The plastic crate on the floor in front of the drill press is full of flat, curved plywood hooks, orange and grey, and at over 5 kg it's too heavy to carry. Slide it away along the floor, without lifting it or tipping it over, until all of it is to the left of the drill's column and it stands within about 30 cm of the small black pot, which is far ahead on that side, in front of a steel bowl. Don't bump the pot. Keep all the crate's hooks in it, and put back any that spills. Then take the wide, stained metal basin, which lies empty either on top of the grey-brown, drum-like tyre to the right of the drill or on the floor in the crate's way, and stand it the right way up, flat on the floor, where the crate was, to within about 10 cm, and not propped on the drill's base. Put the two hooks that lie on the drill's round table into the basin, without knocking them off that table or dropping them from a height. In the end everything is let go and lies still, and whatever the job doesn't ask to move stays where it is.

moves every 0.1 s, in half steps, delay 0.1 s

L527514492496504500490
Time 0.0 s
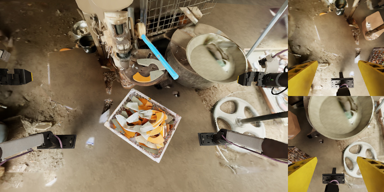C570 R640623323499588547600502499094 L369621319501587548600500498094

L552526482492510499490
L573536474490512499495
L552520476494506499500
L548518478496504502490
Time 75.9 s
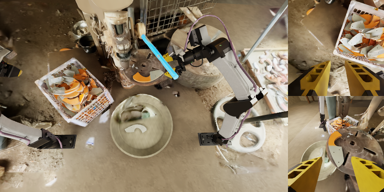C570 R532622335415551485483501599069 L342642338517593532590499457033

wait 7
R478514496
R457526492500498502500
R447544491
R441554489500498502500
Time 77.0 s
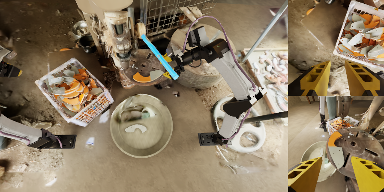C570 R531623335415551484482502598069 L342642338517593532590499457033

R456550496
R471538506508502505500
R487526511510504505500
R493516509510504505500
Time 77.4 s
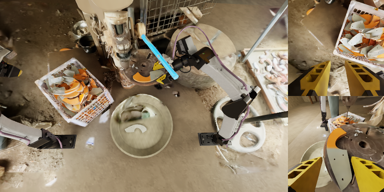C570 R524634333416550479479505598069 L342642338517593532590499457033

R498508504506506501460
R502506500502506498460
R504506496501506494460
R507506495499506494460
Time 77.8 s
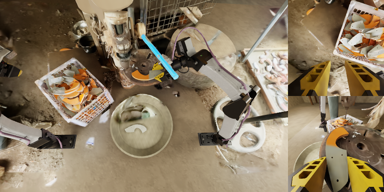C570 R522635334414547481479501598045 L342642338517593532590499457033

R507506495499506494460
R507506495499506494460
R505488494499504494490
R505472494499504494490
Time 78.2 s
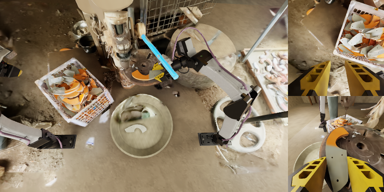C570 R522635334414547482480501598045 L342642338517593532590499457033

R522442498
R536418505
R528432506
R520470506
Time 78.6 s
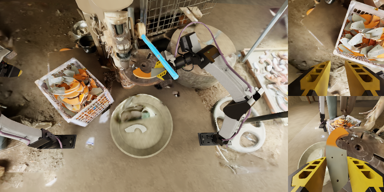C570 R525625333415550484482500598045 L342642338517593532590499457033

R510508503494496499490
R502514502496494500490
R498508504500494504490
R495502506502494504490
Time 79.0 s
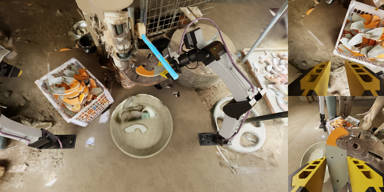C570 R528624333416552484483503599045 L342642338517593532590499457033

R494494503501496506490
R494490501501496506490
R498488500501496506490
R498488500501498506490
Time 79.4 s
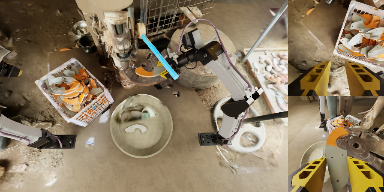C570 R527625334416551483481503598045 L342642338517593532590499457033

R500492502
hold
hold
hold
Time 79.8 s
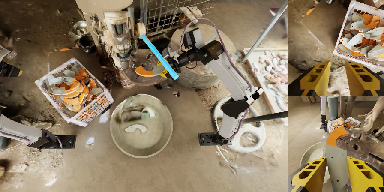C570 R527624334415550482480502598045 L342642338516593532590499457033

hold
hold
hold
hold
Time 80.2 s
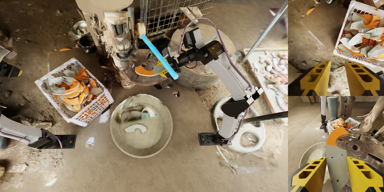C570 R527624334415549482480501598045 L342642338516593532590499457033

R501498470
R499492440
R501480416
R494452403512502505490
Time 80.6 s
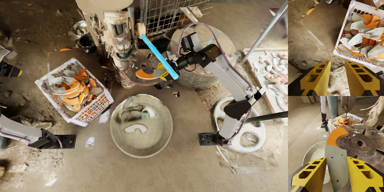C570 R528629330416551480481508598045 L342642338516593532590499457033

R490444403517504508490
R490456411516508505490
R491472443512510503490
R488502457510514503490
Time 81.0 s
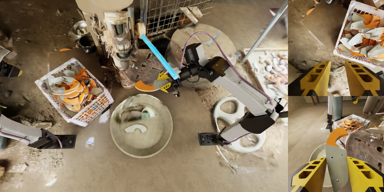C570 R527625312416550479479506598045 L342642338516593532590499457033

R485526463510516501490
R484542452510518501490
R483514466512516503490
R481514484515516507490
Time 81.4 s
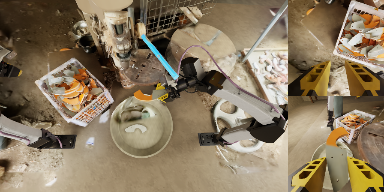C570 R526633304417552480482508598045 L342642338516593532590499457033

R482520500515518509490
R482546496513520507490
R482534496513516507490
R480530502515516507490
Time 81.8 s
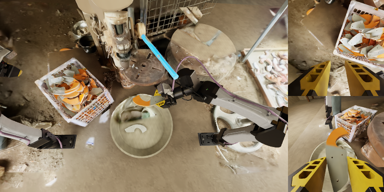C570 R524642300417553485487508599045 L342642338516593532590499457033

R477526510517516512490
R477540508515518511490
R479532508513514509490
R477536510513514509490
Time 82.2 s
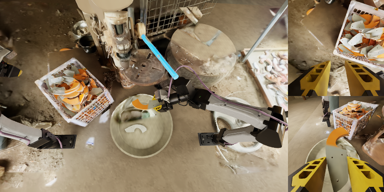C570 R523654297417554489491507599045 L342642338516593532590499457033

R473544516513514509490
R475570512510516505490
R479562510508514503490
R479558512510514503490
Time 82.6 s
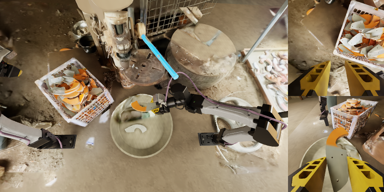C570 R521663297415553493495505600045 L342642338516593532590499457033

R475552514511514507490
R475564512511514507490
R479556510510514505490
R481558510510514505490
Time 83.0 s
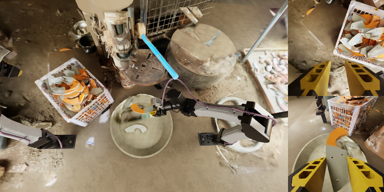C570 R519675296416554496498505600045 L342642338516593532590499457033

R477554512511514507490
R475564510511514507490
R481554510510512505490
R481554508509512507490
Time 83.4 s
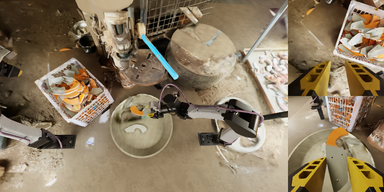C570 R518689295417555499502505600045 L342642338516593532590499457033

R479552510511514509490
R477566508511514509490
R483556507510512505490
R483554507510512505490
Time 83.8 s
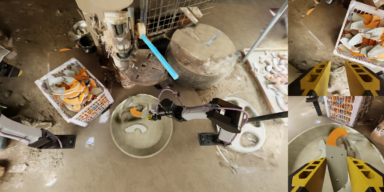C570 R517701294417556501505505600045 L342642338516593532590499457033

R479550508511514509490
R477564506511514509490
R481552506509512507490
R479548510509512509490
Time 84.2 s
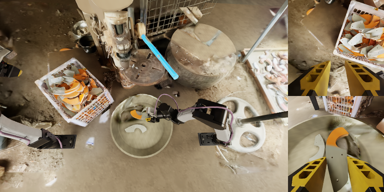C570 R517714292418557503507505600045 L342642338516593532590499457033

R471540515513512513490
R467552513513512513490
R477540510511510509490
R481532508509510507490
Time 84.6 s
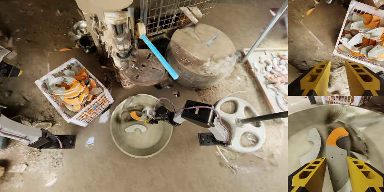C570 R516724292417556505509504599045 L342642338516593532590499457033

R479522514509508509490
R481518514509508507528
R489514511508508505528
R495506508506508503525
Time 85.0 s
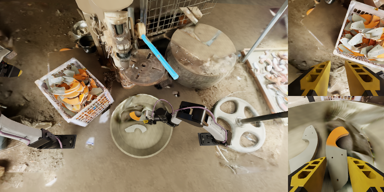C570 R514730292416554507510503599059 L342642338516593532590499457033

R495502508506508503500
R495502508506506501500
R495504506506506501500
R500462504504506500500
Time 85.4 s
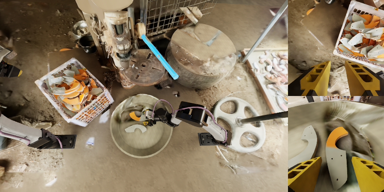C570 R513730292416553508511502599072 L342642338516593532590499457033

R506418503
R516378501
R514344505
R524342506
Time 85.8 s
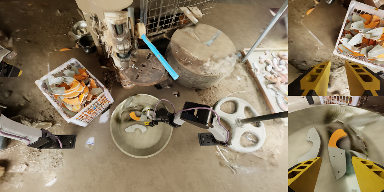C570 R516721291416554510513501599072 L342642338516593532590499457033

R544364502
R565388494497500492500
R575398493497498490500
R557436491497498490500
